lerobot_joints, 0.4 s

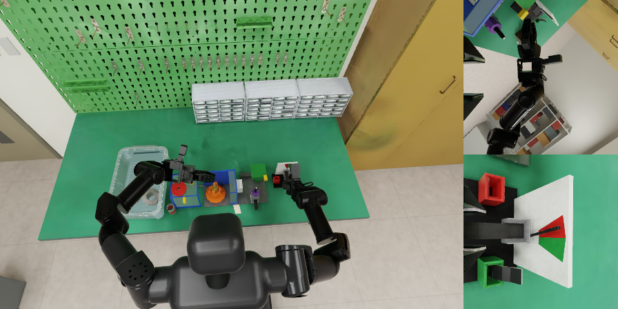R joints -9 -43 15 -87 -53 45 -13, 530 -397 64, 65 0 -76, 0 -100 0, 34. L joints -66 40 -79 -75 90 39 -57, 469 17 304, -18 -97 -16, -66 0 75, 34. Camera -109 -39 1425, 53 -3 -85, -8 -100 -1
{"right_j1.pos": -8.7, "right_j2.pos": -42.7, "right_j3.pos": 15.0, "right_j4.pos": -86.6, "right_j5.pos": -53.3, "right_j6.pos": 44.6, "right_j7.pos": -12.6, "right_grip.pos": 32, "left_j1.pos": -65.9, "left_j2.pos": 39.7, "left_j3.pos": -79.0, "left_j4.pos": -74.9, "left_j5.pos": 89.5, "left_j6.pos": 38.7, "left_j7.pos": -57.1, "left_grip.pos": 32}

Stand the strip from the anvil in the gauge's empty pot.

{"right_j1.pos": -8.7, "right_j2.pos": -42.7, "right_j3.pos": 15.0, "right_j4.pos": -86.6, "right_j5.pos": -53.3, "right_j6.pos": 44.6, "right_j7.pos": -12.6, "right_grip.pos": 3, "left_j1.pos": -66.0, "left_j2.pos": 39.7, "left_j3.pos": -79.1, "left_j4.pos": -74.9, "left_j5.pos": 89.7, "left_j6.pos": 38.7, "left_j7.pos": -57.0, "left_grip.pos": 32}
